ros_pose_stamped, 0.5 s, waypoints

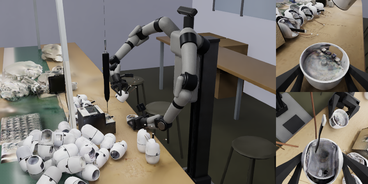R 341 -149 136, -16 61 -78, 71 62 34, 67. L 336 22 27, 40 -89 -23, -91 -41 0, 68. Camera 930 1692 857, -33 -88 -34, -94 35 0
right_pose: {position: {x: 0.3408, y: -0.1495, z: 0.1356}, orientation: {x: -0.345, y: -0.877, z: -0.271, w: 0.197}}
right_gripper: {position: 0.0672}
left_pose: {position: {x: 0.3364, y: 0.0219, z: 0.0274}, orientation: {x: 0.660, y: -0.426, z: 0.519, w: 0.336}}
left_gripper: {position: 0.0678}

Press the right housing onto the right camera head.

right_pose: {position: {x: 0.3393, y: -0.0717, z: 0.1369}, orientation: {x: -0.511, y: -0.698, z: -0.370, w: 0.338}}
right_gripper: {position: 0.0572}
left_gripper: {position: 0.0590}
